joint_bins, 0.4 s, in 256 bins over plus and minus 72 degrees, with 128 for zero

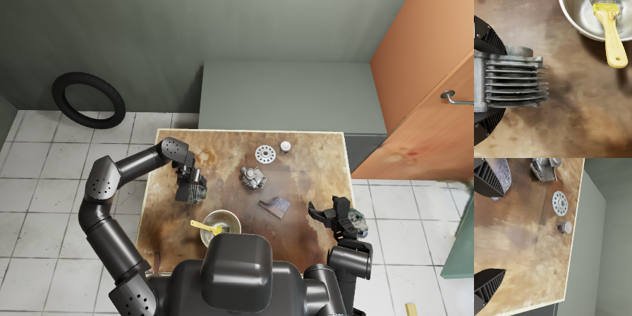R joints 24 -15 -31 -154 -6 72 39, 368 -341 146, 79 20 -58, 25 -97 0, 94. L joints -110 40 -127 -91 -17 -45 -52, 427 198 93, -1 1 -100, 9 100 1, 74. Camera 23 3 1242, 43 0 -90, 2 -100 1

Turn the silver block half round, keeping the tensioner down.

128 128 128 128 128 128 128 255 128 128 128 128 128 128 128 107
